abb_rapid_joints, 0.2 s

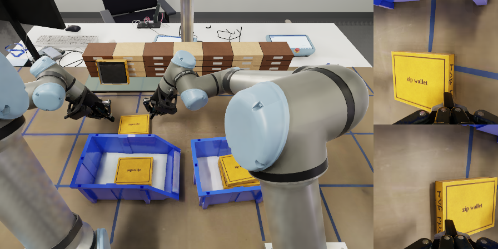R joints 113 -50 83 -134 -64 -158, 587 147 77, -3 47 -88, -5 88 47, 0. L joints -70 -112 -109 -56 64 197, 574 314 76, 4 -47 -88, -8 88 -47, 0. Camera 0 0 759, 62 0 -78, 0 -100 0
T_ROB_R: MoveAbsJ [112.6,-49.7,83.4,-134.4,-64.2,-158.5], vmax, fine, tool0;
T_ROB_R: g_MoveTo 0.0;
T_ROB_L: MoveAbsJ [-70.2,-111.6,-109.5,-56.3,63.6,197.0], vmax, fine, tool0;
T_ROB_L: g_MoveTo 0.0;

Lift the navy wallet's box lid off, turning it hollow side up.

T_ROB_R: MoveAbsJ [112.4,-48.1,83.2,-135.1,-63.9,-159.6], vmax, fine, tool0;
T_ROB_L: MoveAbsJ [-70.2,-113.3,-109.7,-54.7,63.7,198.2], vmax, fine, tool0;
